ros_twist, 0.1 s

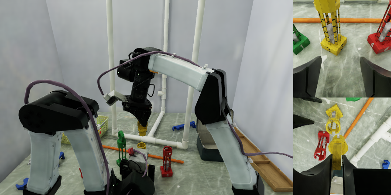R 223 22 217, -1 21 -98, 96 26 5, 12. L 148 21 40, 97 -21 -12, -21 -98 -1, 64. Camera -321 -11 520, 94 3 -35, 3 -100 0

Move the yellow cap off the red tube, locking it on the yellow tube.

right_twist: {linear: {x: 0.004, y: 0.000, z: -0.004}, angular: {x: 0.00, y: 0.03, z: 0.02}}
right_gripper: {position: 0.000}
left_twist: {linear: {x: 0.003, y: 0.009, z: 0.006}, angular: {x: -0.01, y: 0.01, z: -0.02}}
left_gripper: {position: 0.064}
